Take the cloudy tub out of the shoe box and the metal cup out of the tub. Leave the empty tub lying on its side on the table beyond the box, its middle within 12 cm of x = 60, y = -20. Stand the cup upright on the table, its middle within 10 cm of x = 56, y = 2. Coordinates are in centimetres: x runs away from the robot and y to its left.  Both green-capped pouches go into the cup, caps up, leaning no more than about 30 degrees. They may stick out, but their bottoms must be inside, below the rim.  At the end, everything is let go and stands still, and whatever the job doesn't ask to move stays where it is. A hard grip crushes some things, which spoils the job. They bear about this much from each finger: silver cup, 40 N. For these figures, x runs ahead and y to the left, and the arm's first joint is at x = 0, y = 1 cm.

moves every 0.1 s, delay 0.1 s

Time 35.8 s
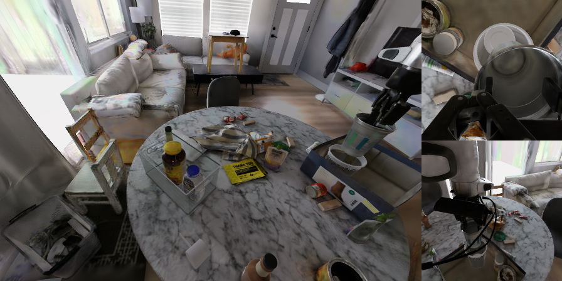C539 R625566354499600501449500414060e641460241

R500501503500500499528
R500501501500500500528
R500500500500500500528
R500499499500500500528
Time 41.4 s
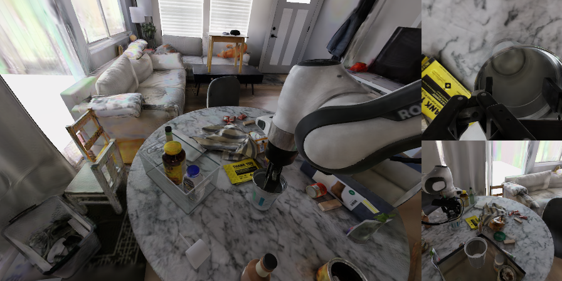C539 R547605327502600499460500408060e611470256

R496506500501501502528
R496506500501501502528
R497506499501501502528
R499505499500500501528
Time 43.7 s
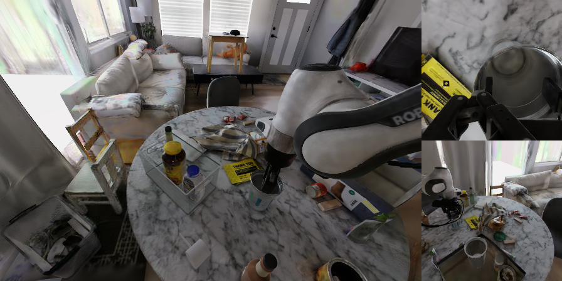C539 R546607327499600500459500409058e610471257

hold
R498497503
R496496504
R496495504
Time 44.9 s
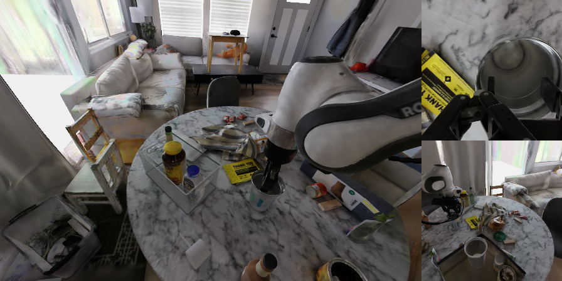C539 R545602328500600501461501408056e612469256

R521444527499500500500
R528464537499499500494
R530484543499498500494
R528500543499497500500
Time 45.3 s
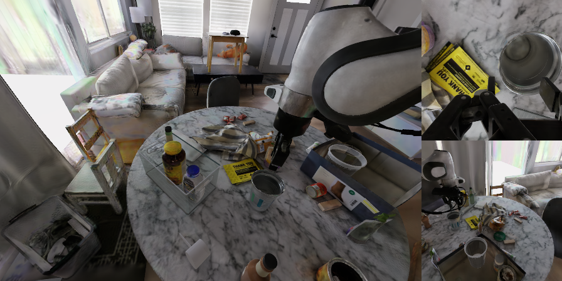C539 R550586335500600501461501408052e618466252

R519508531
R515511532498498500496
R514511534498498500500
R516510540497497500500
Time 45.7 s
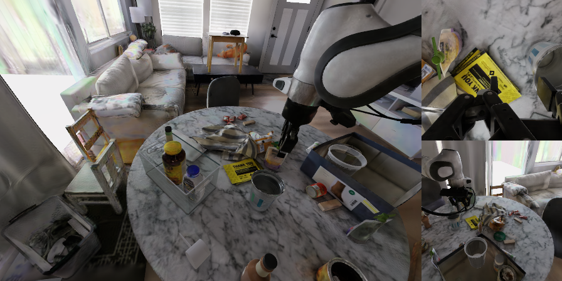C539 R558586346501600502463502407048e618467255

R513509534497498501500
R513509534497498501496
R511509531498498502500
R509508529498498502500
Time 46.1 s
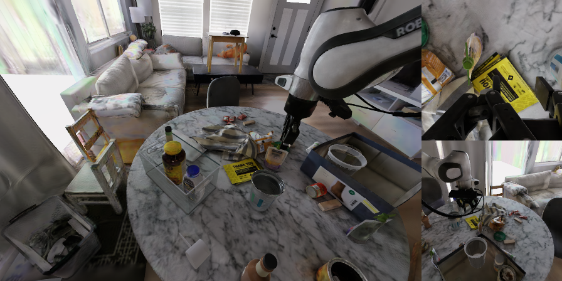C539 R564587356501600502465502406043e617470260

R508508527498499502500
R506508523497499501500
R504507519497499501500
R502507516498499502500
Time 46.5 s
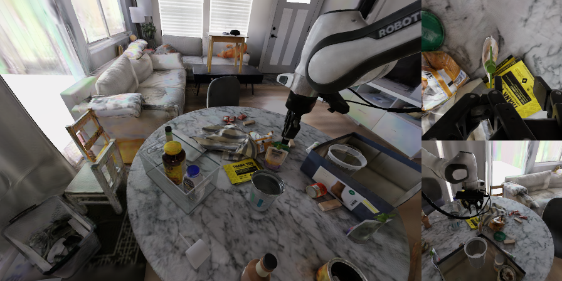C539 R568587363502600502467502406041e616472264

R501507513498500502500
R502507512498500502500
R502507511498500502500
R502506511498499502500
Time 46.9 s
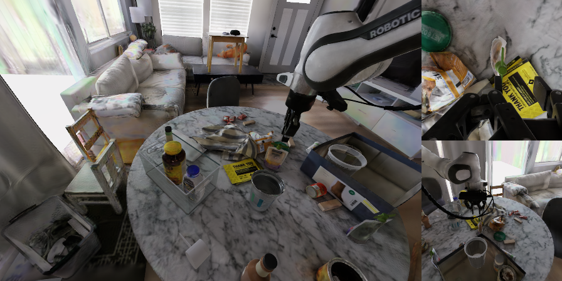C539 R570588367502600502467503406041e615473266

R501506510498499502500
R500506508498500502500
R499506505497500502500
R498506503497500502500
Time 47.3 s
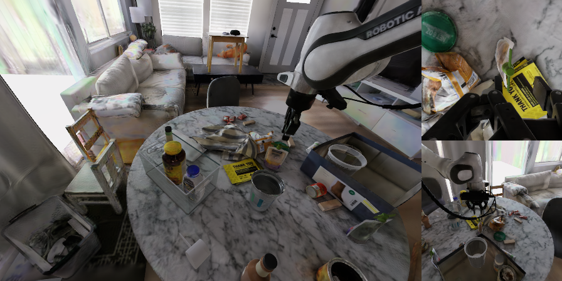C539 R571588369502600502468503405041e615474267

R497506503498500502500
R497506503
R498506502
R498505502
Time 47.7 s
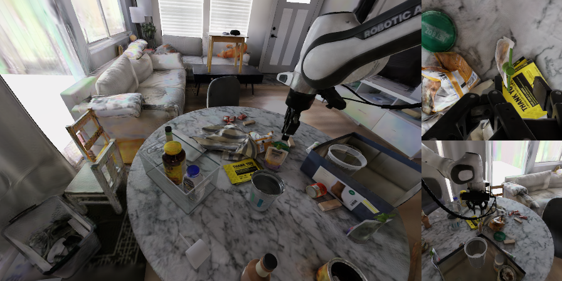C539 R571588369501600501468502405041e615475268

R499504502
R499502501
R500500500
hold
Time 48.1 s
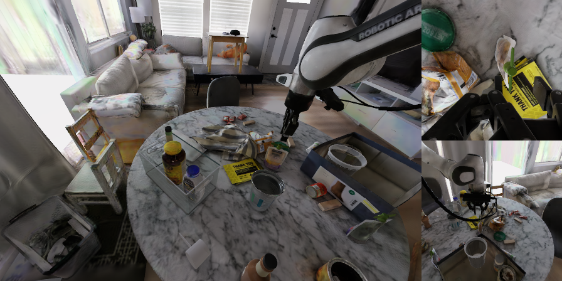C539 R570590370500600500468500405041e614475269

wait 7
R500507499
R500516499500502500500
R500524499
R499529500
R499529502501503500500
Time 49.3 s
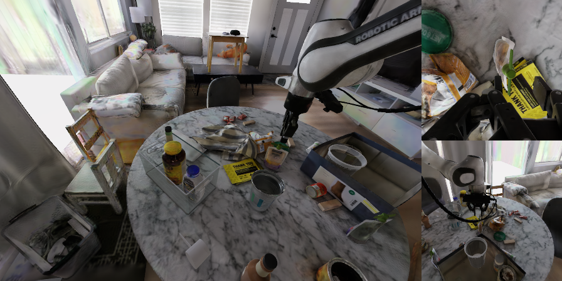C539 R571592369501600499467499406041e614476270

R498526504502503501500
R497522504502503501500
R497518504503503501500
R497516504503503501500
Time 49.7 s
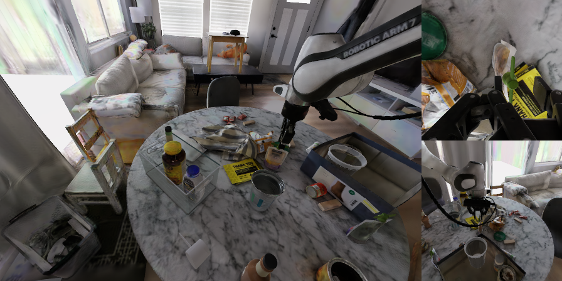C539 R571598368501600497466498406041e612478272

R497515504503503501500
R497515503503503501500
R497514503503503501500
R497511503503503501500
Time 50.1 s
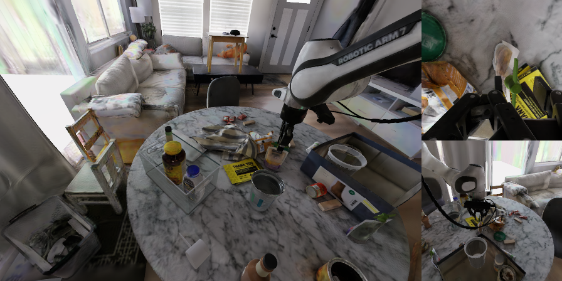C539 R571601369501600498466498406041e612480273

R497509503503503501500
R497507502502502501500
R497506502502502501500
R497505502502502501500
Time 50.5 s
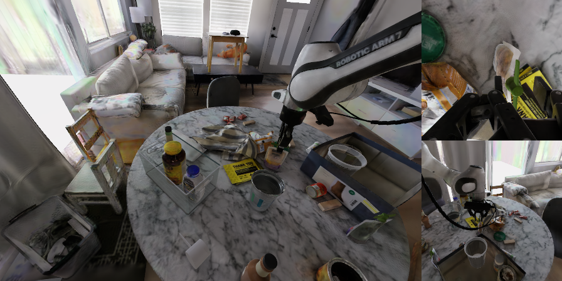C539 R571602369501600498465498406041e611480273

R498505502502502501500
R498505502502502501500
R498504501
R499503500
hold
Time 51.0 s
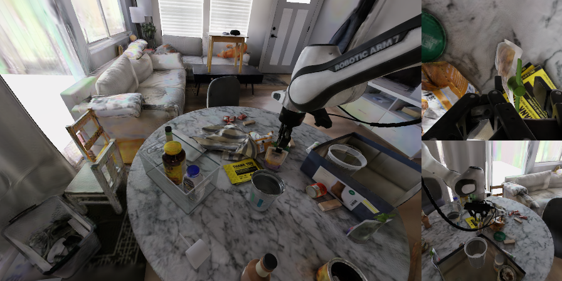C539 R570604370500600499464499407041e611480274

hold
hold
hold
R500499500500500500460
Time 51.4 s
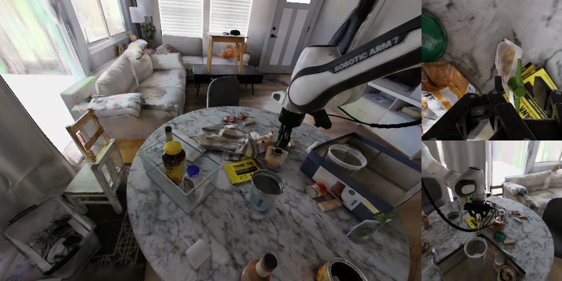C539 R570604370500600500463500407041e611480274

R500499500500500500460
R500499500500500500462
R500499500500500500471
R500499500500500500481
